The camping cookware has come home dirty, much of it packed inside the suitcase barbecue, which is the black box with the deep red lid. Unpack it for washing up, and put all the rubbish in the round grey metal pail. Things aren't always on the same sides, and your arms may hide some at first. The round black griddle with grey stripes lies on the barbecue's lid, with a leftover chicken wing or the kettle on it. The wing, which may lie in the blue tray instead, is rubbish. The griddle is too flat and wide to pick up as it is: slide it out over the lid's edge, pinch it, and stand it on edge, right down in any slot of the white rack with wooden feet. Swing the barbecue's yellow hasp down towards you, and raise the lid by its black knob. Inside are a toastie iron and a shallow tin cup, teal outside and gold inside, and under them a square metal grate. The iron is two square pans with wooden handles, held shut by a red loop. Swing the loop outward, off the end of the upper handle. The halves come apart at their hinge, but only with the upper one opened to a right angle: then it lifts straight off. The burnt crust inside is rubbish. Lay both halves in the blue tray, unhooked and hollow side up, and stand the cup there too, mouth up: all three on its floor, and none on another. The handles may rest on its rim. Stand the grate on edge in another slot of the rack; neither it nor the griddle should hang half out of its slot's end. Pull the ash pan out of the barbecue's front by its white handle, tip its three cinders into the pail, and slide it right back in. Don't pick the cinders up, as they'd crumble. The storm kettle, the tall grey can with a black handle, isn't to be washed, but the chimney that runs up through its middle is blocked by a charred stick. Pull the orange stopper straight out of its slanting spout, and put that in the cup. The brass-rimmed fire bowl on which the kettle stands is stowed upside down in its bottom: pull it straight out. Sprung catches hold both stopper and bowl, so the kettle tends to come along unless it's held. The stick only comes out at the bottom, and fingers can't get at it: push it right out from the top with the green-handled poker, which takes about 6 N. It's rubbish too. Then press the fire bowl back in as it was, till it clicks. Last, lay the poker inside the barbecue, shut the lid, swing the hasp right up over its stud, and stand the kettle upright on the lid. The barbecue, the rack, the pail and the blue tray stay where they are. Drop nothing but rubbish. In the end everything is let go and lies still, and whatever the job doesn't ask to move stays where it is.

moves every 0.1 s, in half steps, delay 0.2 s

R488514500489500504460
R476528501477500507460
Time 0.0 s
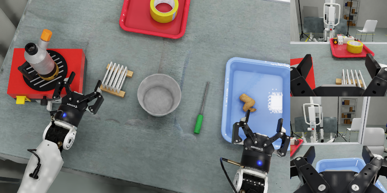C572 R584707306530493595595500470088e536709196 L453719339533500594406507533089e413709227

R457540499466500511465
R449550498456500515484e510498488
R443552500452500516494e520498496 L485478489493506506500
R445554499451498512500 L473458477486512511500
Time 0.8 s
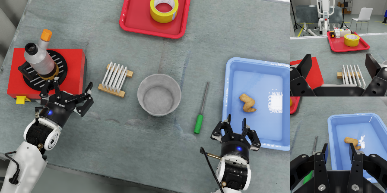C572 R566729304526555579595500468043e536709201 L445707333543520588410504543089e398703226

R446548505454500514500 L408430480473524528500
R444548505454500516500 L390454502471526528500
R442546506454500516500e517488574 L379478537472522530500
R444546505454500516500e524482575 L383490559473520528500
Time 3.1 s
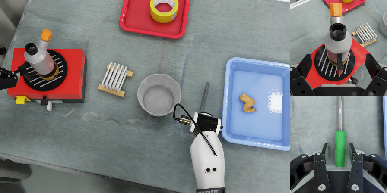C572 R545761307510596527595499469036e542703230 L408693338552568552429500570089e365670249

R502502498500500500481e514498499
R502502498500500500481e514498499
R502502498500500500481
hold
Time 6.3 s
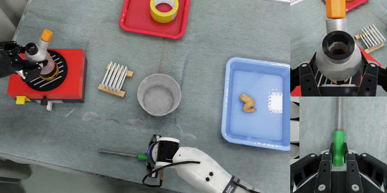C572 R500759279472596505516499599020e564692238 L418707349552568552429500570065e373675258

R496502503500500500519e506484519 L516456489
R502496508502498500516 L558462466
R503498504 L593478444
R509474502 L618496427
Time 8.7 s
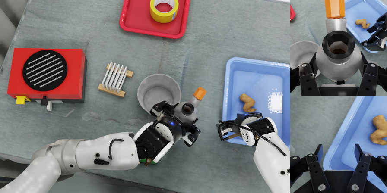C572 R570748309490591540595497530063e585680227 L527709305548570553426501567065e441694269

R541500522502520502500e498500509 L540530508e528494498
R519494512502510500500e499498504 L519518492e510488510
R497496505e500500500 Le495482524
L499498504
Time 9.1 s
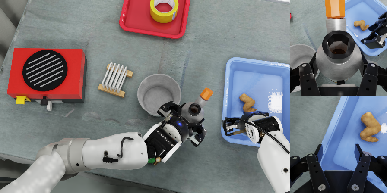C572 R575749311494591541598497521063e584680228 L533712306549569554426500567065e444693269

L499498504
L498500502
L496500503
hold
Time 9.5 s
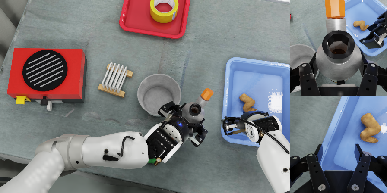C572 R575748311494591542598497521063e584680228 L533712306549568554426500567065e444691272

hold
hold
hold
L502524502500506498490
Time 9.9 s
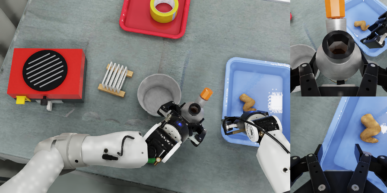C572 R575748312494591542598497521063e584680228 L532712306549568554426499567065e443691272

L505548505500512498490
L497572505498512500490
L497576505498512500490
L496570503496508503490
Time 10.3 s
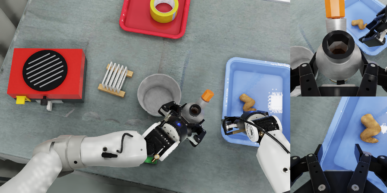C572 R575748312494591542598497521063e584680228 L534717307553567552430500572065e442692270

L496560501
L498552498
L501552494
L501536494
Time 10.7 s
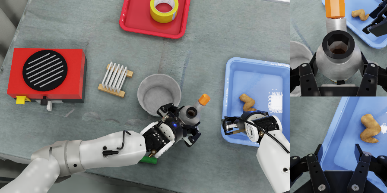C572 R575748312494591542598497521063e584680228 L533730308555567549434500575065e440695267

L499522494
L501508496500502500524
L501506496498500500524e498494511
L501506496498500500521e498494511
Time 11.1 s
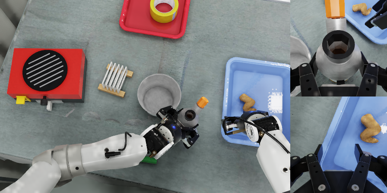C572 R575748312494591542598497521063e584680228 L533735308555567549434500575066e440696265

L496508501500500502506
R518500509502508502500 L481494488
R538500517502516502500 L468480476
R559498527502526502500 L465470468
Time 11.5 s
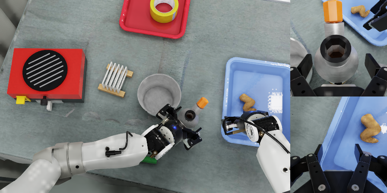C572 R576749312494591542598498519063e584680229 L533734307556567549434500575088e439696267

R568496535505532503500 L463468467
R562496532505530503500 L463470469
R550498526504524501500 L465472470
R524498516502512502500 L478488482
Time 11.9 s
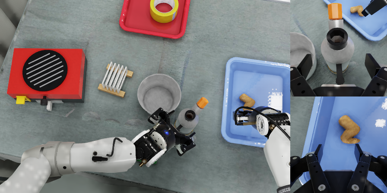C572 R587749316500590544600499501063e583680232 L527727302556567549434500575088e433696268

R507498505 L493500493
L498506498
L497506496
L497506496
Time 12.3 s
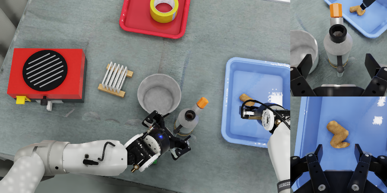C572 R591748319503589545600500494063e582679234 L524724299556567549434500575088e429696268

L497506496
L500504498
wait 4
L475500517498498502460
L450500535496496503460
L417498562495492505463
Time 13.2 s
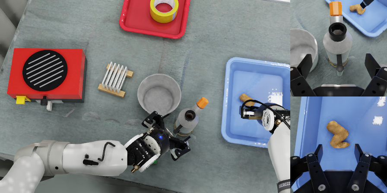C572 R591748319503589545600500494063e582679234 L523725299555568548434500575083e428695269

L398498572495490505482
L390498582495488505493e421484504
L390500580495488505500
L387502576493488506500
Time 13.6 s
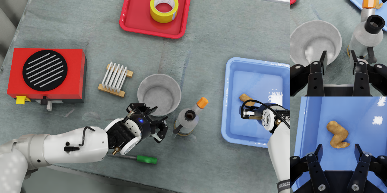C572 R591748319503589545600500494063e582679234 L507725311551572548430501572041e416693271

L386502579493488507500
L386500581493488507500
L388496580495488507500
L388496582495488507500
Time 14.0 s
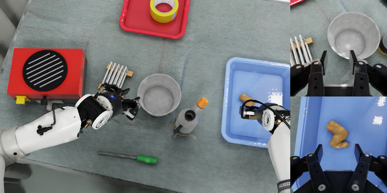C572 R591748319503589545600500494063e582679234 L485725325544577547425503566040e403688272

L388496580495488507500
L386496581495488507500
L388496580495488505500
R503488493506490499507 L390494582495488505500e486476513
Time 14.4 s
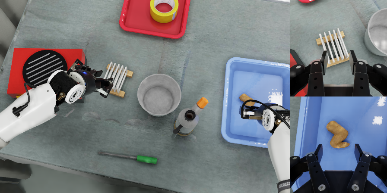C572 R591748319503589545600500494063e582679234 L463726341537581546420502560040e394681273

R505476487510478500507 L390494580495488507500e495476517
R513462475516468501500 L393502577495488505500
R517454472521460502500 L393508575493488506500
R518460470516466501500 L415518562495490505500
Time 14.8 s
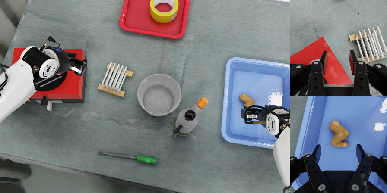C572 R592745318497586550600500505069e585677230 L441726356530585544416501554040e391676277

R516468476513474501500 L441524549497492505500
R506482489506486501500 L474518524
R505496497 L496502509
R498500500 L504498501
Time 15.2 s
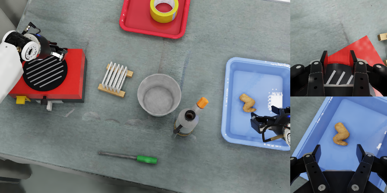C572 R594737313484580557596500527069e592673222 L425731367524587543413500549040e395671282

hold
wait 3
L500506500
L500516500
L500524498
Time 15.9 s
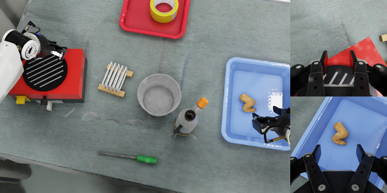C572 R594737313484580557596500528069e592672222 L425731368524587543413500549040e396671283

L499526496500500500500
L499522496
L499514496
L490508480
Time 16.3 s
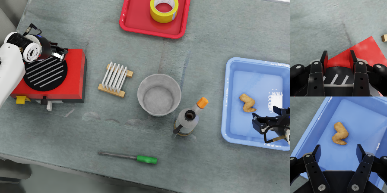C572 R594737313484580557596500528069e592672222 L425734368524587544413500549040e397672282

L483506465
L473506459
L471506459
L480510473
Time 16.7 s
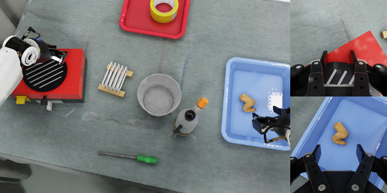C572 R594737313484580557596500528069e592672222 L424734365524586544413500549040e393673280

L483512477
L485508475
L482508471
L486508480
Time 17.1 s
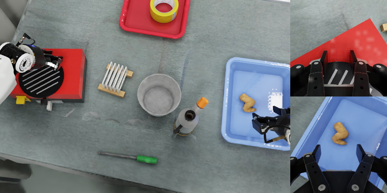C572 R594737313484580557596500528069e592672222 L420734359525586544413500549040e387674275

L489508484
L489506484
L486506482
L486508482
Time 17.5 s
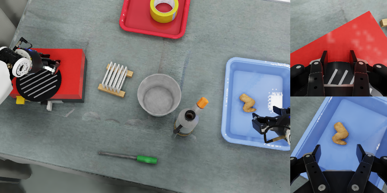C572 R594737313484580557596500528069e592672222 L419734357524586544413500549040e384674272

L488506482
L489506484
L492506489
L494506493
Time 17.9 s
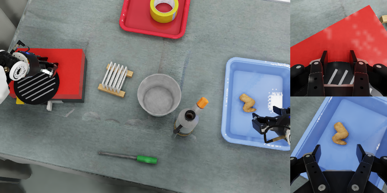C572 R594737313484580557596500528069e592672222 L418734354524586544413500549040e382674271

L495506495
L495506495
L500500500500500500500
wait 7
L498478498
L497456496498498498500
L488454470502486481500
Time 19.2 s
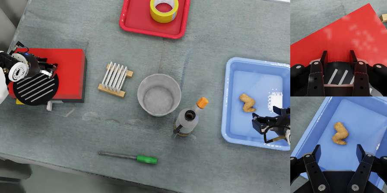C572 R594737313484580557596500528069e592672222 L417734354524587544413500549040e381673269

L482464442507478466500
L466484413503476463500
L467486407502476461500
L465490411502474461500
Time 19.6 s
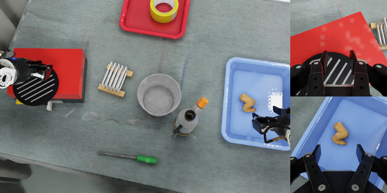C572 R594737313484580557596500528069e592672222 L416725346534580549409514540040e372671260

L466496415502474461500
L471504426502474461500
L474510434500476461500
L478514441500476461500e488500433
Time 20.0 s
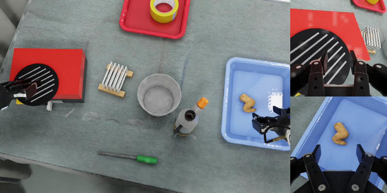C572 R594737313484580557596500528069e592672222 L411720331547565560412541524040e360665242

L479512449502474459500e496514431
L482514453503472456500
L481512455504472458500
L482514463502474459500
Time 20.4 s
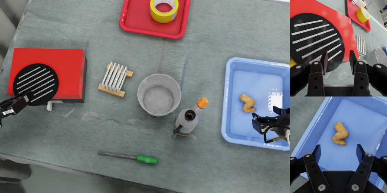C572 R594737313484580557596500528069e592672222 L407721321553547571426566512040e358664229

L483518469503474456500
L486522480505472456500
L487528488503472456500
L491530496505472456500
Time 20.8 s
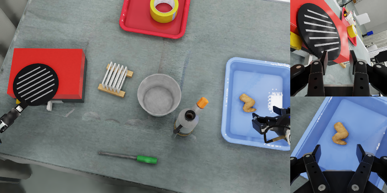C572 R594737313484580557596500528069e592672222 L403723315550529581448585502040e361672218

L494530501505472456500
R495524507500510500500 L496532501505472456500
R491550514500520500500 L495532503506474458500e574570481
R483564516500522502500 L496526503505478466500e570562484
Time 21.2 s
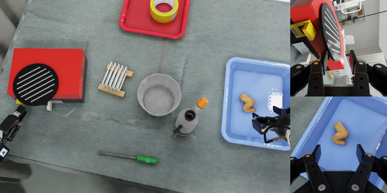C572 R594738313485580558596499526069e592673222 L401729313540512591477597498040e371684213

R483562516500524502500 L495518505506480470500
R490536510500514502500 L497508505503490485500
R493512504 L499502504
L501498504
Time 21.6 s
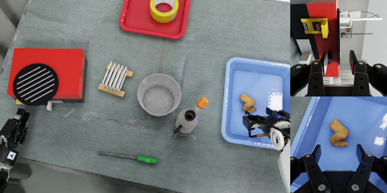C572 R591749316493580559599500511069e586679225 L400734313528501596500600499040e382694210

L501496504
L501496504
L501498504
hold
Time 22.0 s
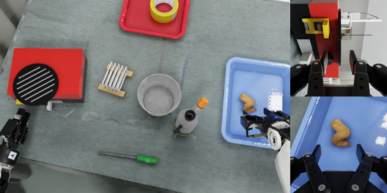C572 R592750316493580559599500511069e586680225 L400734313528501596500600499040e383694210

hold
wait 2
R499518515
R497536527
R488546533
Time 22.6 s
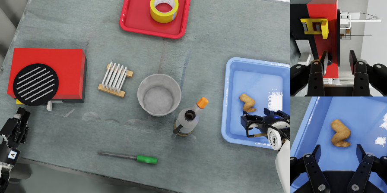C572 R592750317494580560599500510069e585680227 L400734314528501596500600500040e383694210

R489544535 Le522512489
R491528524 Le526516487
R491512514 L496498499
R497504505498500500460
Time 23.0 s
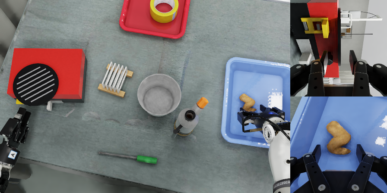C572 R592758322494580560599500510069e578682236 L400734314528501596499600499040e384695210

R496504501498500500460
R496502501500500500460 Le521512492
R496504499500500500460 Le521512492
R498504498500498500460
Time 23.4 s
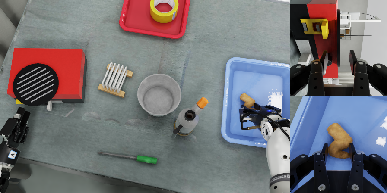C572 R591759324494580560599500510043e576682239 L400734314528501596499600499040e386696209

R498504498498498500460
R498504498
R497504496
R497504496
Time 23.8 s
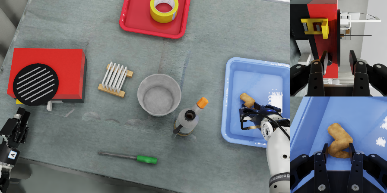C572 R591759324493580560599500511042e576682239 L400734313527501596500600499040e387697208

R497504496
R499504496
R499504496
R499504494
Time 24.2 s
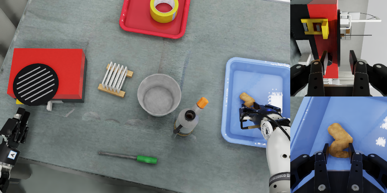C572 R591759324493580560599500511040e576682239 L400734313527501596500600499040e388697208

R499506494
R499506494
R501508494498502498463
R501508494498502498464 Le510506498
R496476493498500500464 Le514508497
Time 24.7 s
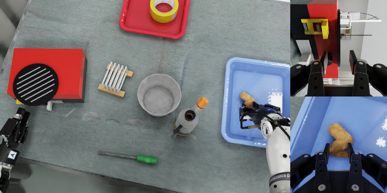C572 R591758325493580560599500511037e576681239 L400734313527501596500600499040e388697208

R494444491
R475408497502500500472
R451392500502500500491
R431388500 L508498521
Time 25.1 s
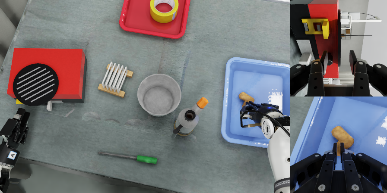C572 R589751324494581559599500510004e580681235 L400734313527501596500600499040e389698208

R500500500500500500500 L500500500
R500500500 L500500500
R492488491 L500506498
R485472507
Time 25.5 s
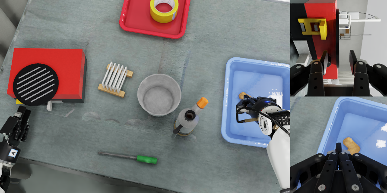C572 R582739324494581559599500511000e584679230 L400733314528500596500600500040e390698209

R506500499
hold
hold
hold
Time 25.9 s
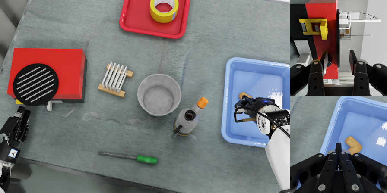C572 R580737324493581559599500511000e585679229 L400734315528500596500600500040e390698208

hold
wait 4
R500500500500500500540 L504500518500500500460
R500500500500500500540 L510500537500500500460
R500500500500500500540 L514498548500500500473
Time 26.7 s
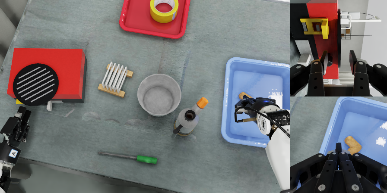C572 R580737324494581559599500511004e585679229 L400734315527501596500600499034e390699209

R500500500500500500540 L516498548500500498493
R500500500500500500540 L510500531500500498495
R500500500500500500534 L507500515500500500495e518510510
R500500500500500500519 L503502505500500500495e517508503
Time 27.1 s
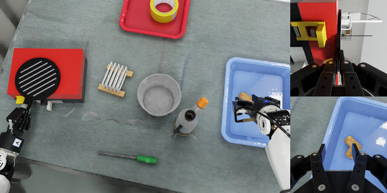C572 R580737324494581559599500511061e585679229 L402734323527501596500600499006e392701215

R500500500500500500507 L503502504
hold
hold
hold
